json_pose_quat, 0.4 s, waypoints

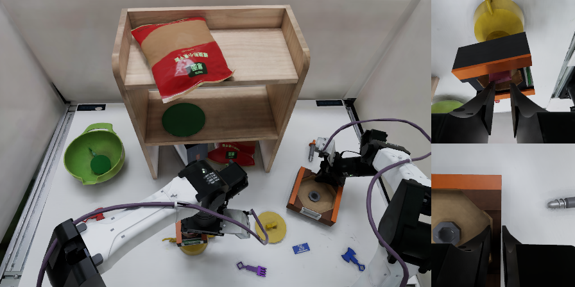R 403 -339 51, 30 64 -71, 90 -43 0, 12. L 218 61 136, -3 2 -100, -99 12 3, 19. Camera 0 11 831, 56 -2 -83, -1 -100 2
{"right": {"position": [0.403, -0.339, 0.051], "rotation": [0.205, -0.781, -0.492, -0.324], "gripper": 0.012}, "left": {"position": [0.218, 0.061, 0.136], "rotation": [0.002, 0.664, -0.747, -0.018], "gripper": 0.019}}

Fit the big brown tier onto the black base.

{"right": {"rotation": [0.205, -0.782, -0.492, -0.324], "gripper": 0.000}, "left": {"position": [0.219, 0.059, 0.149], "rotation": [-0.001, 0.227, -0.974, -0.003]}}
